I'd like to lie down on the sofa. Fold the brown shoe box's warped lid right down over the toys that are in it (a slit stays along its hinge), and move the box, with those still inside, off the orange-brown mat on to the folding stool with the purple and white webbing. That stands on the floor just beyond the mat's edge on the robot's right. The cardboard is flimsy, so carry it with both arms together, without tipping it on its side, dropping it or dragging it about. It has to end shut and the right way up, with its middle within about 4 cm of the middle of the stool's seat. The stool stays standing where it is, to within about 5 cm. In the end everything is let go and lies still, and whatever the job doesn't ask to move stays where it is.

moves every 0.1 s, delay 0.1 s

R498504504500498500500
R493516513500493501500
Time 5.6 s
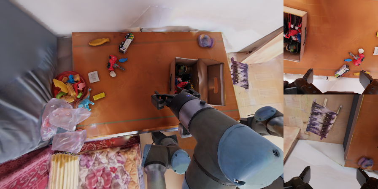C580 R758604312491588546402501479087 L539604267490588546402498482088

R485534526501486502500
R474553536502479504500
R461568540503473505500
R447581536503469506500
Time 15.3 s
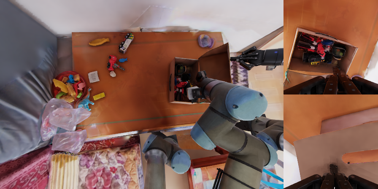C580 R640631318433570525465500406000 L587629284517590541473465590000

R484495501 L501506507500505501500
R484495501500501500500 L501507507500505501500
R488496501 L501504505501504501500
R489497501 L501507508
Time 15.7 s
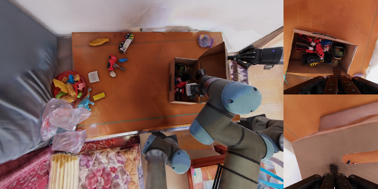C580 R636630318434571525465500406000 L587631286518590540479464591000

R489498500 L501508510
R486498500 L501510514
R486498500500501500500 L501510513
R486498501 L501510514
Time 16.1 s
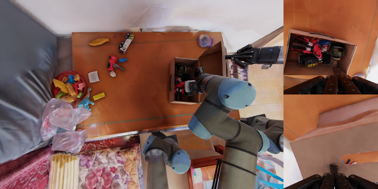C580 R631629319434571525464500407000 L587634290518590540480464591000

R487498501 L501509514
R486498501 L501509513
R489499501 L501506510
R488499501500501500500 L501506511
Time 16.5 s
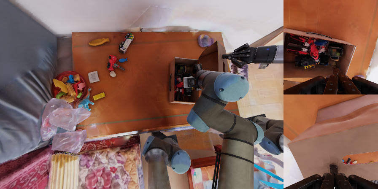C580 R626628319434571526464500407000 L587638295518590540480464591000

R487500501 L501507512
R484500500 L501508515
R484500501 L501508514
R485500501 L501507513
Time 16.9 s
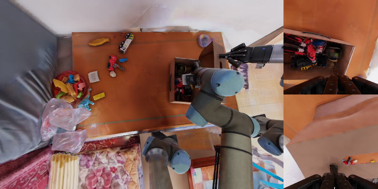C580 R622628319434571526463500407000 L588640298518590540480464591000

R485500501500501500500 L501505508
R484502501 L501502505
R483502501 L501500503
R483502501 L501500503
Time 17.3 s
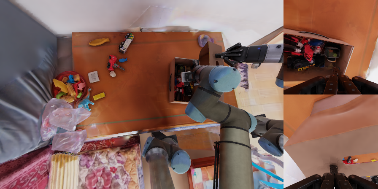C580 R616629320435571527462500407000 L588642301518590540480464591000

R485502500500501500500 L500500503
R485503501 L500500502
R485504501
R484504501
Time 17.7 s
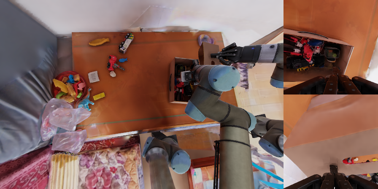C580 R611630320435571527461500408000 L588643302518590540480464591000

R484504500
R484504501500501500500
R490503501
R495501500 L500500500
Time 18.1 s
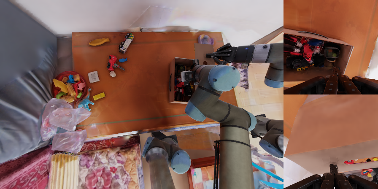C580 R605631320435571528461500408000 L588642302518590540480464591000

L499501500500500499500
R504499498 L495506501500501497500
R508498497 L491511501500501497500
R512497496 L488514500500501497500
